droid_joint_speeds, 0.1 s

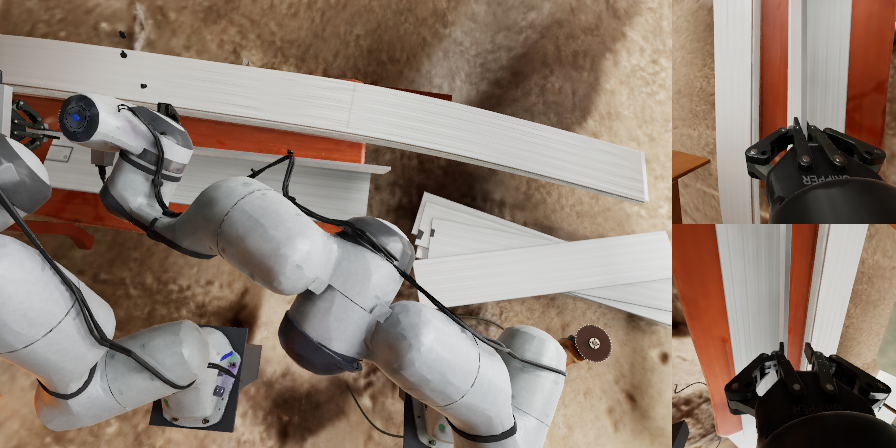R joints 66 53 -12 -58 -13 124 156, 494 381 183, 41 4 -91, 91 -4 41, 40. L joints 25 29 26 -102 -45 120 -10, 503 722 145, 34 -28 -90, -93 5 -37, 9. Camera 90 -23 948, 28 2 -96, 8 -100 0

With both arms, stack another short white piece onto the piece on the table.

[0.00, -0.23, 0.00, -0.32, -0.01, 0.06, -0.03, 0.46, 0.11, -0.15, -0.08, -0.26, -0.27, 0.14, 0.35, 0.69]
